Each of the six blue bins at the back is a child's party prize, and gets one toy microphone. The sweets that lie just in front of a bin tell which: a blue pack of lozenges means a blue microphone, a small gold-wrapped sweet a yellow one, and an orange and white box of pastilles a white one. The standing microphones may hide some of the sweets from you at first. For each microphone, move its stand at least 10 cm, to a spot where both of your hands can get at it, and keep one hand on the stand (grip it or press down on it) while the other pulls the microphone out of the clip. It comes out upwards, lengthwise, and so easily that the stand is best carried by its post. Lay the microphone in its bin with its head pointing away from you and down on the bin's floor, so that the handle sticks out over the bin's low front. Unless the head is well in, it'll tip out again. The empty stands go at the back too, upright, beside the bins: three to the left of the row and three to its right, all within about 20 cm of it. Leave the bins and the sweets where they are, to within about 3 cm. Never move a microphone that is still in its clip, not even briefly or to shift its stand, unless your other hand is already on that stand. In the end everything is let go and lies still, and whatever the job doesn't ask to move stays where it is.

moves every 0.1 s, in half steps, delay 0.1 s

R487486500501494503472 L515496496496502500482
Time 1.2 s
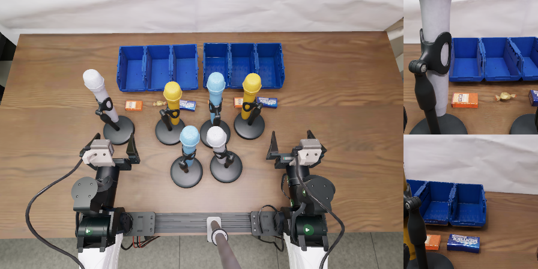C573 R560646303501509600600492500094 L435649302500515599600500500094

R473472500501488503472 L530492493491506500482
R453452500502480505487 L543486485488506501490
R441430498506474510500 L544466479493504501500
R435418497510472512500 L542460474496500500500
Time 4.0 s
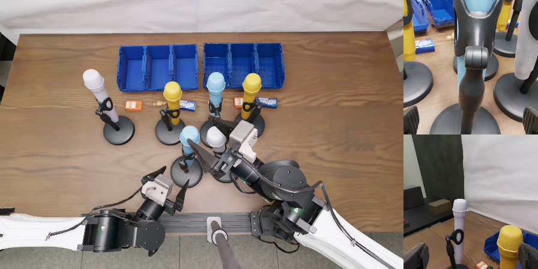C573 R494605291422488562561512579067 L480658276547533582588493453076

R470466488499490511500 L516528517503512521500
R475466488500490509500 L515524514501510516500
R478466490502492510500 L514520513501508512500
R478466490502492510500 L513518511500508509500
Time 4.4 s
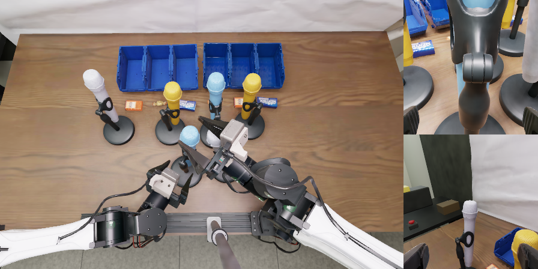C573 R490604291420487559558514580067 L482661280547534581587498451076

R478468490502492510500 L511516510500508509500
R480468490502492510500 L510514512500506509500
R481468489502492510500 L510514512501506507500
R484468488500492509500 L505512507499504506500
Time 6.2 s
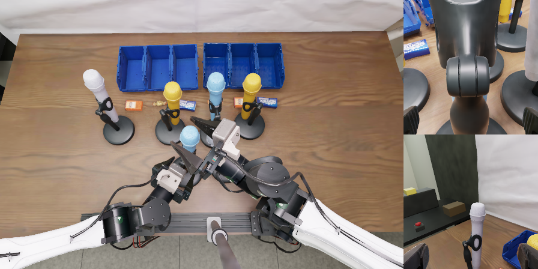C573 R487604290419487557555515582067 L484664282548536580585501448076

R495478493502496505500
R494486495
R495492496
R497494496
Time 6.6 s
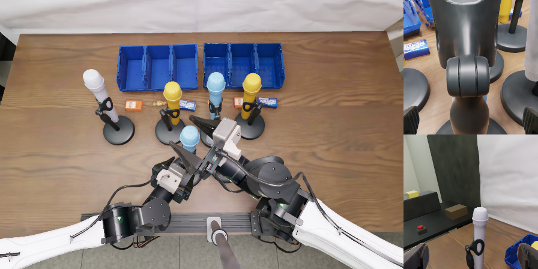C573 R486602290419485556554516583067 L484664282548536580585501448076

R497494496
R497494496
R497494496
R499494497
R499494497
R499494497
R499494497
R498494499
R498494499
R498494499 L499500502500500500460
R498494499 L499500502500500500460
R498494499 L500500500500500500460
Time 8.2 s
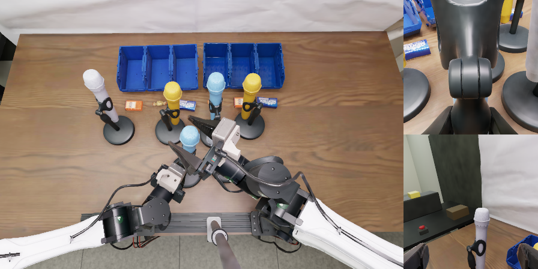C573 R486601289418484555553516583067 L484663282548536580586501448025

L501500498500500500476
R503490495502500501500 L501470498
R505482489506500501500 L501440498
R506480487506500501500 L504428500
R503484484508500502500 L490416515504498491490
R498490481509500500500 L475402532505496485490
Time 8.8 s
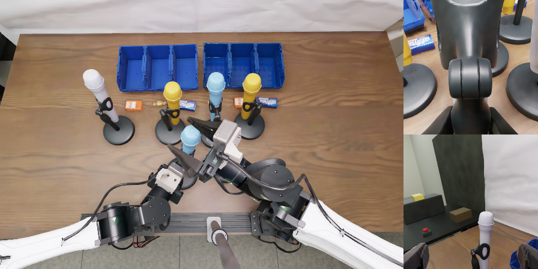C573 R486599287417482553551516584067 L482663281545543578585506448025

R499496488510502498500 L478406532509496482490
R495508491510504498500 L477402533511500481490
R489520490511504496500 L471404533512506484490
R478544490508502493500 L460408532513508486490
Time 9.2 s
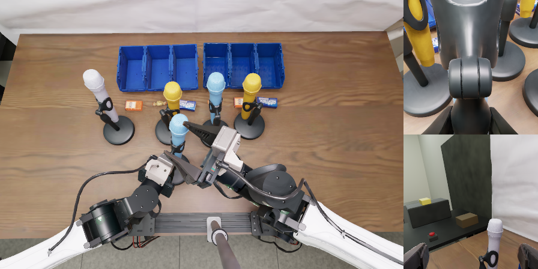C573 R484594282416475549547513587067 L472658288539546580589503454025

R471570495505504489500 L469408523516516486490
R467594499501504485500 L483408512516526486490
R468602502499504484500 L491412505518530486490
R471604504499504484500 L498416495520536487490
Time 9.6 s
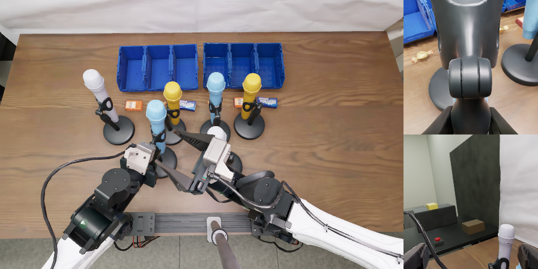C573 R478601280415474546544511589067 L461656293537547580591500458025

R476600504498506486500 L503416488523540489490
R481606506496506485500 L507418486525542490490
R484608510496506485500 L510420485527544491490
R491608514494508486500 L511428483528546493490
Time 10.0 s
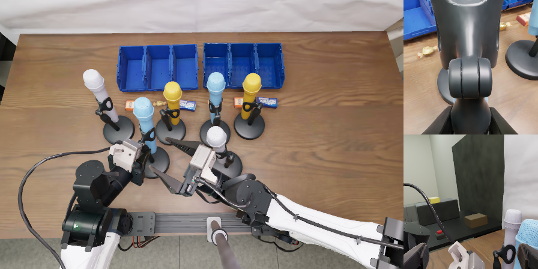C573 R474610280415473545543511589067 L456656293542547577589496454025

R494608513492508485500 L511438483527546495490
R498604517491510487500 L513446482529546496490
R503598521488510488500 L513450486532544498490
R503592530488512488500 L513458491536540500490
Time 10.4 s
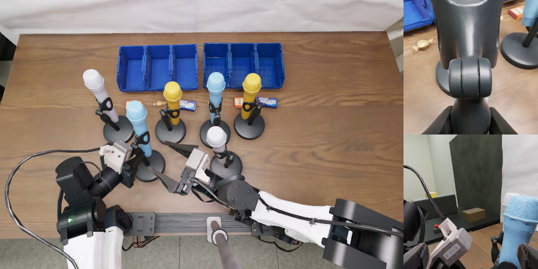C573 R471621281415475546545511589067 L451658291551548572584491447025

R505584536487514489500 L513468495536538500490
R502574550486514491500 L518486495531532500490
R501562558488514492500 L522500495528526498490
R504540551491512496500 L525498494524520496490
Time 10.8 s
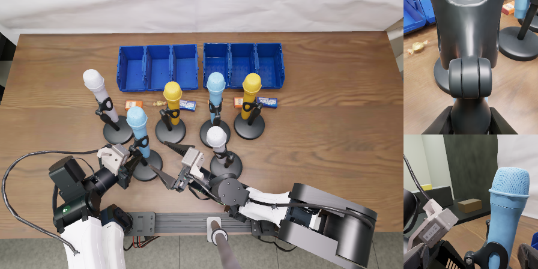C573 R469633286416481551549514586067 L450662290557544570578498438025

R492520539495508497500 L522492495517516493490
R488512530496504498500 L521488494513514491490
R486512529 L519492494511512492490
R490518526497504496500 L519496494509512491490
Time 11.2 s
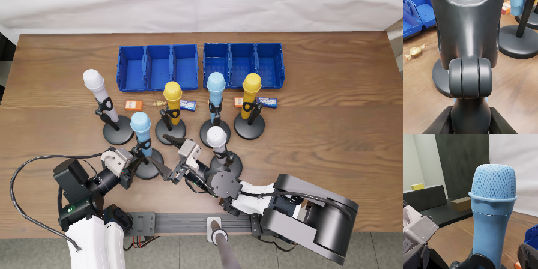C573 R467633290417480553550516585067 L451663290559541570576501435025

R490518522498504495500 L516498494506510492490
R490520520496504494500 L514500494504510491490
R492516521498504495500 L514502494503508493490
R491520522498504495500 L512506493503508493490
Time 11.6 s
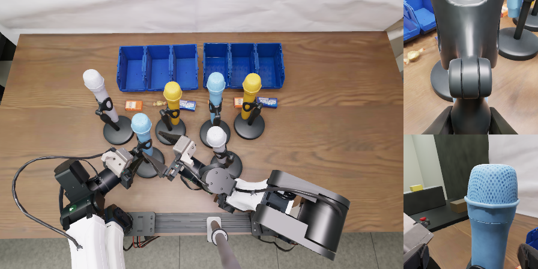C573 R464633292418480553550516585067 L451663291560539570575501434025

R495522520496504494500 L513506491503506495490
R500520518496504494500 L511504492500506496490
R506518516498504495500 L511504492500504496490
R506518514498504495500 L511504492500504496490
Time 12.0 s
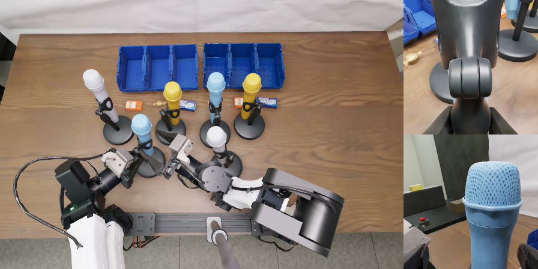C573 R463634293418480553551516585067 L451663291561538570575502434025

R506518514498504495500 L511504492500504496490
R507516512498502495500 L511504492500504496490
R507516512498502495500 L511504492500504496490
R507516512498502495500 L511506492500504496490
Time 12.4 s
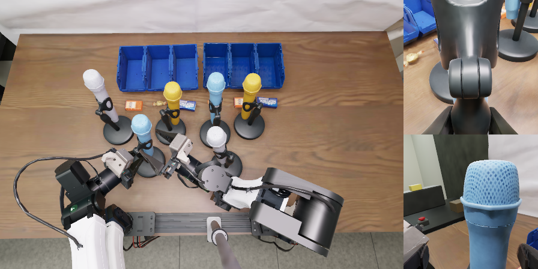C573 R463634293418480553551516585067 L451663291561537570575502434025

R505516512498504495500 L511504492500504496490
R506516510498504495500 L511504492500504496490
R507516512498504495500 L511504492500506496490
R507516512498504495500 L511504492500506496490
R507516512498504495500 L511504492500506496490
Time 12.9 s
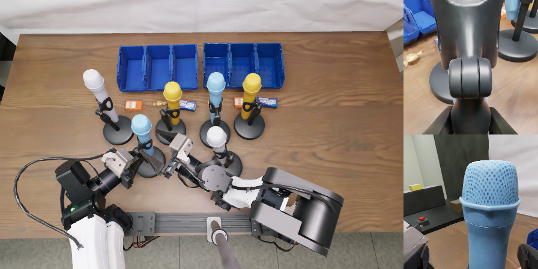C573 R463634293417480553550516585067 L452663291561537570575502434025

R505516512498504495500 L510504494499504497490
R505516512498504495500 L510504494
R493520528496504494500 L504502495
R480524546496506494500 L497500501500498500490
R473528551496506494500
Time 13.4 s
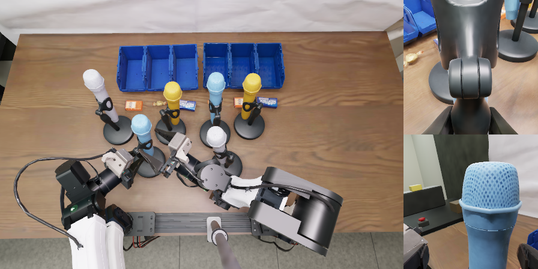C573 R460634296418480553551516584067 L452663291561537570575501434025

R475528548495504493500
R482526538495504493500
R486520533495504496500
R493520523495502496460
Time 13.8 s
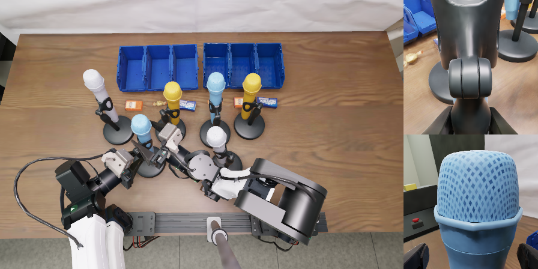C573 R456635300418481555552516584067 L452663291561537570575501434025

R500522518496502494460
R506522514496502494460
R507522512496502494462
R507522512496502494462
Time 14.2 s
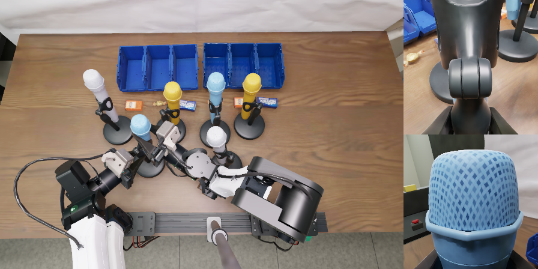C573 R455635302418481555552517584038 L451663291561537570575501434025

R507522512496502494462
R509496509502502501490
R513468506506502510490
R514442503510504516490
R518418500515504525490
R522392504515504525490
R526368506515504525490
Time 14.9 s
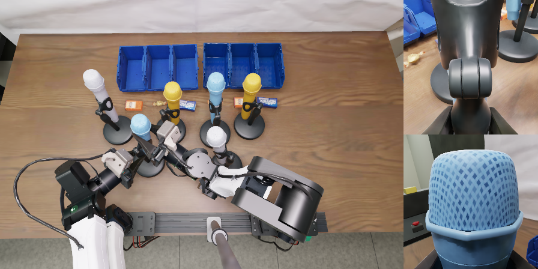C573 R456632302419477554552517584038 L451663291560537571576502434025

R526372506513502520490
R523374507509502513490
R520380510505500507490
R521388508505500507490
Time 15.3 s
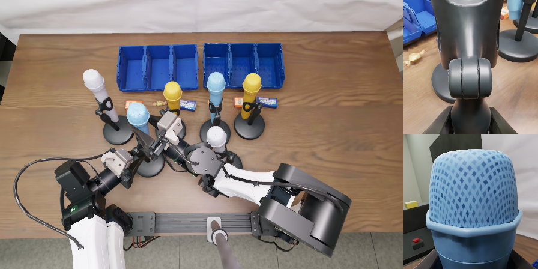C573 R457617303420475555552517584038 L451663291560537571576502435025

R522386509504500506490
R522392510502500501490
R521400508
R522392509505500504490
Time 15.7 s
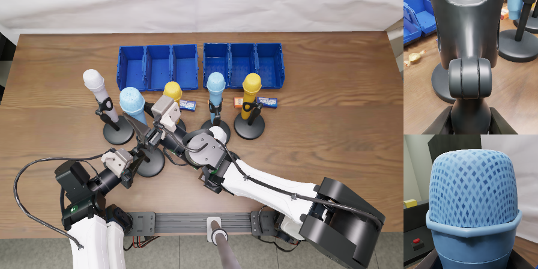C573 R458606305420478555552517583038 L451663291560537571576502435025

R520404510500498500490
R519416507500498500490
R515426514503502504490
R509444522
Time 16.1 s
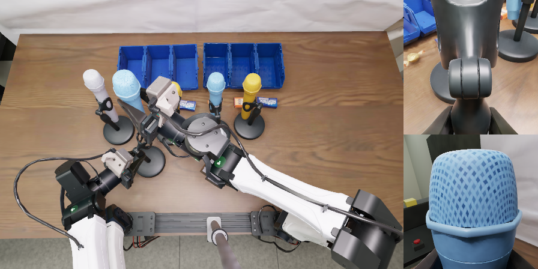C573 R458595308418482555552517583038 L451663291561537570575501434025

R507460528502506501490
R502472528
R498484526499504497490
R498492526
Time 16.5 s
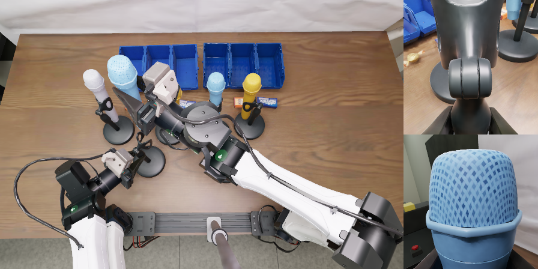C573 R459590310419482556554517583038 L451663291561537570575502434025

R501490525499504497490
R499488524499504497490
R499486524498506499490
R502488519
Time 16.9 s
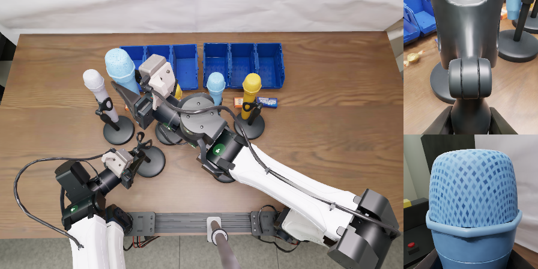C573 R458590313419485557555517582038 L451663291561537570575502434025

R505492513
R505494512
R507494512
R505494512
R506494510
R506494510
R506494510
R506492510
R506492510
R506494510
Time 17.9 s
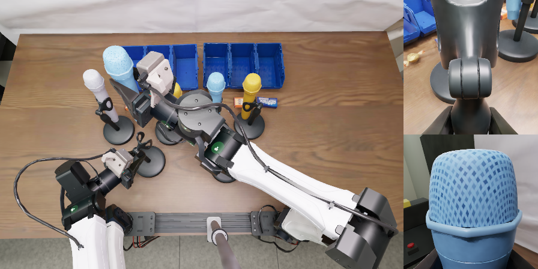C573 R457590314419486557555517582038 L451663291561537570575502434025

R506494510
R505494509
R505494507
R504494506
R504496506
R504496506
R504496506
R504496506
R505496507
R504496506
R504496506
R502498505
R502498505
R502500505
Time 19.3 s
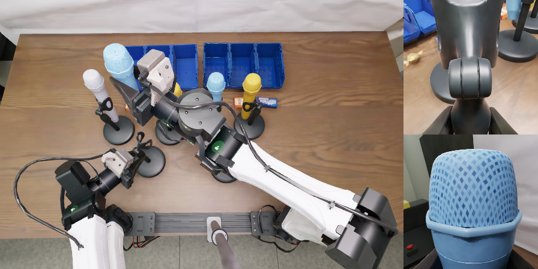C573 R457589315420485558555517581038 L451663291561537570575502434025

R504498506
R505498504
R505498504
R503498504
R503498504
R503498504
R503498504
R500504522501504498490 L500470500
R500510540500508496490 L500440500
R500510538500506496490 L497438505
R500516542501508494490 L486416515513496504490
R498518550502508492490 L481396517516494503490
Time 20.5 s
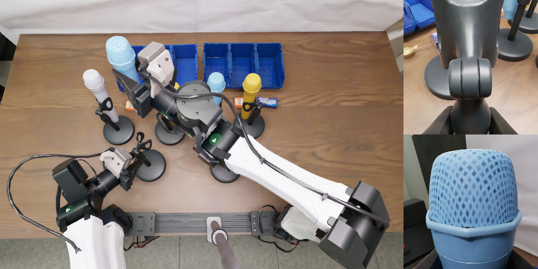C573 R457591321422487561559517579038 L451660289560542568576495435025

R499518548502508492490 L482396518518496504490
R501524554501510489490 L476390522520494505490
R499524557499510488490 L473392518516492503490
R501520558501510489490 L472396517515490501490
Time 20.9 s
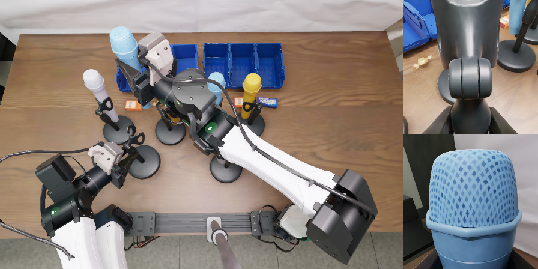C573 R457594330425492565564517575038 L448648291556542571580496440025

R508524562502512487490 L468392520516490503490
R512528562500512487490 L466390519516488503490
R513526560498512486490 L466392519516490503490
R520526559498512486490 L463392517516488503490
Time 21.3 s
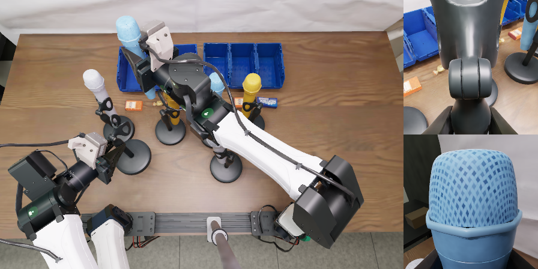C573 R458599340428497569568515571038 L443637293550542575584496446025

R526526557496512485490 L460394518516488503490
R529524554496512485490 L462396519516488503490
R535524551494512484490 L459396520516490503490
R541526549493512483490 L456398521514488503490
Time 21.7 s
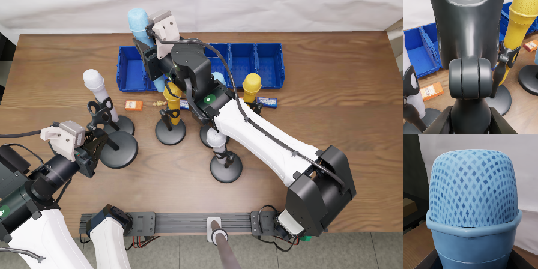C573 R463604350434507575575514565038 L434624296542542580589497455025

R540522546494512484490 L456404521516490503490
R545522544493510483490 L453408524516490503490
R550526544491510482490 L451412527514490503490
R548524539492510485490 L453414528514490503490
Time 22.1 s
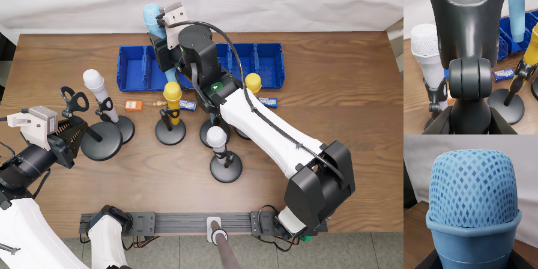C573 R472609358441519578580512558038 L425615300536542583592498461025

R549526537490510484490 L450422534513490502490
R551530536488508483490 L444426537513490502490
R549526533490508484490 L446432538513490502490
R555526533489508486490 L445440544511490501490
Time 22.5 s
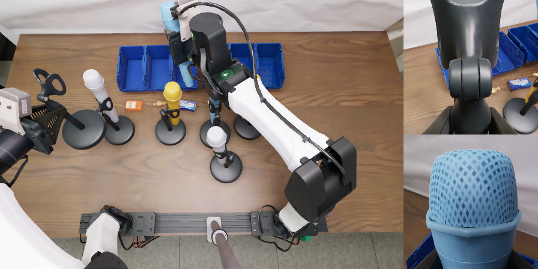C573 R482614364449531580585511551038 L415609307532542585594499466025

R556530532487508485490 L447444550511492501490
R552528530487506485490 L451446550511492501490
R554530531487506485490 L457454557509494500490
R554532526486506487490 L462456564509496500490
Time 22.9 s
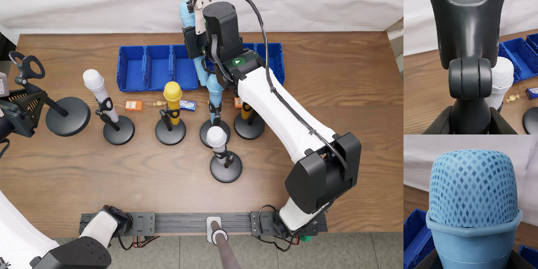C573 R491619369456541580589509544038 L406607314527542587596499470025

R552532525486504487490 L468456567511496501490
R553534524486504489490 L473462569509496500490
R553534524486504489490 L478464574509496500490
R552534521486504489490 L478466576511496501490
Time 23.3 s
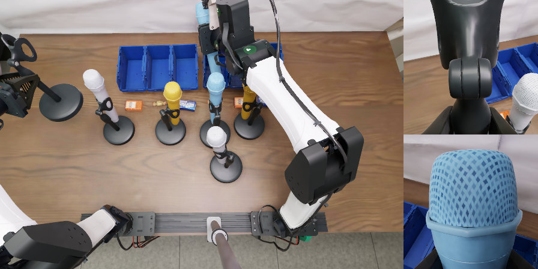C573 R502624373464552578593508537038 L399608326526542587596499472025

R552534521485504490490 L482470578511496501490
R553534519485504490490 L484472579509496500490
R556536518485504490490 L487470582509496500490
R534526512490500493490 L491460556511496501490
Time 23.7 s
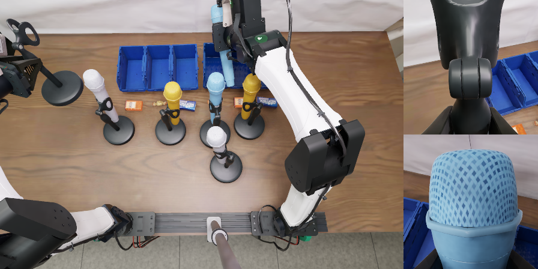C573 R512630377472561574595507530038 L396612339526542587596498472025

R532526511490500493490 L493460556513494502490
R538530509486500493490 L494460566514494503490
R548536512484502492490 L495464584513496504490
R537530511489502495490 L497464561511496501490
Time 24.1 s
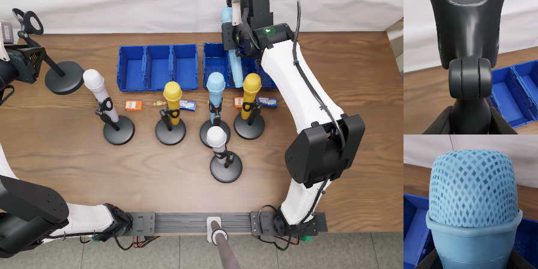C573 R521635379478569569597506525038 L394615351525542587596498473025

R539532508487502494490 L495468560511494501490
R540534504485502495490 L494462568513492504490
R547538508483504494490 L495460584517492506490
R535530506487502494490 L499460562514494503490
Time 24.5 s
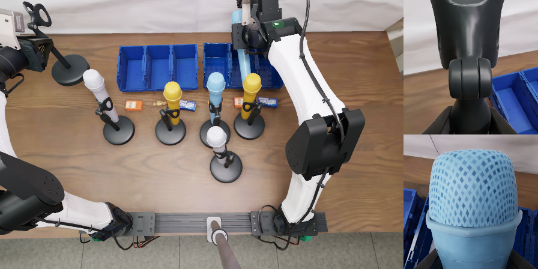C573 R529640380483575564598505519038 L394620362523543587597498475025

R538532503487502494490 L497466561513492502490
R540534500485502495490 L495464569514492503490
R547540500481504493490 L496464585518490504490
R537534502487502496490 L499458562516492503490
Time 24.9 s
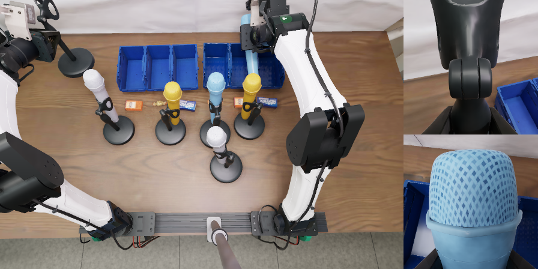C573 R537644379488581557599505514038 L393625372522544587597498477025

R538536500487502496490 L500464560513492502490
R540538495483502494490 L496462567514490503490
R546542496480504495490 L498466581518490504490
R551550496480506495490 L504478584516490503490
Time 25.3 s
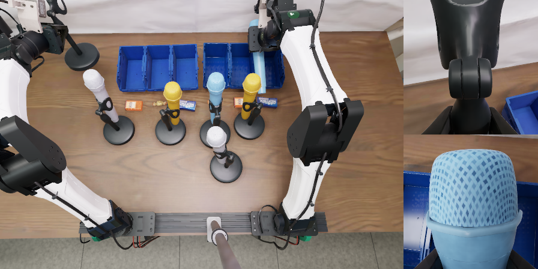C573 R543649379491585551599504510038 L394630380520545587598498479025

R552554494478506494490 L504484582514488503490
R546552491478506494490 L501480576515488501490
R546552493478504494490 L497478574517486502490
R548554492479504492490 L495478573519484502490
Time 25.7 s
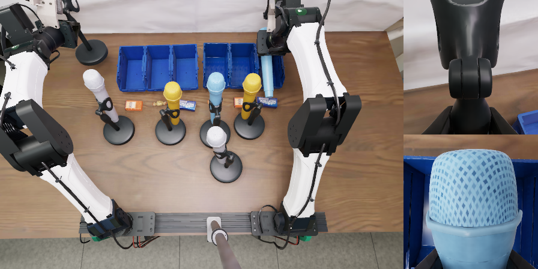C573 R552657378495592539600504503038 L396642393517546587598498481025

R546552493481504493490 L496474567517484502490
R542560491479502492490 L499482562518484500490
R538566490479500492490 L499490557519486498490
R530560493481498493490 L496482549519486498490
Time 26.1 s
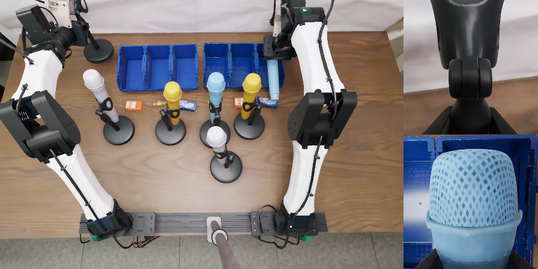C573 R558664377498595531600502499038 L397650401514546588599498486025

R520564492481498493490 L494490535517488497490
R511562496485496495490 L492486525518490500490
R504560495486494497490 L494484517518492500490
R503550493486494497490 L496492509512494499490
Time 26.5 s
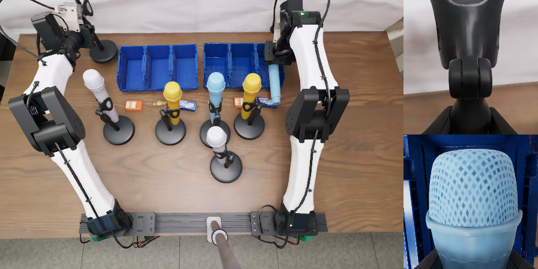C573 R561673376500597523600501497038 L397657405511543590599499489025

R501544494487496498490 L497506505508496497490
R500538496491496500490 L497506505507498499490
R498536495491496500490 L497498505509498500490
R496532494491498500490 L497488505511500501490
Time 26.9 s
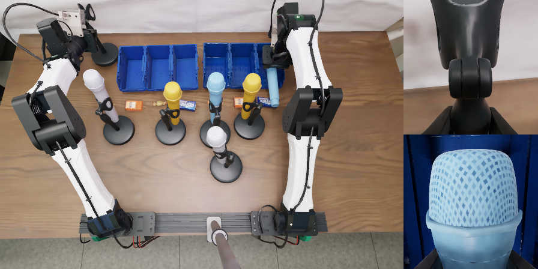C573 R561679376500598518600501497038 L396663405511543590599498489025

R496532494491498500490 L497488505511500501490
R495530493493498501490 L500494504509500500490
R495530493492498503490 L501500503507500499490
R495530493490498502490 L501504503507502499490
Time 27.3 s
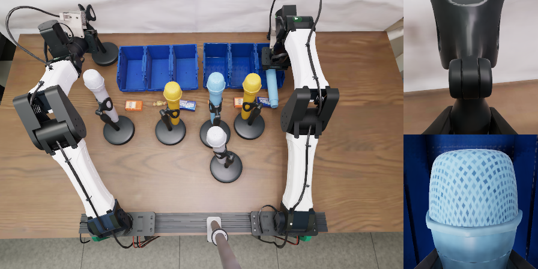C573 R561681376500599516600501497038 L396663406510540591599500489025

R493530492490498502490 L501504503
R493526492493498501490 L502504501
R495518493
R495514493
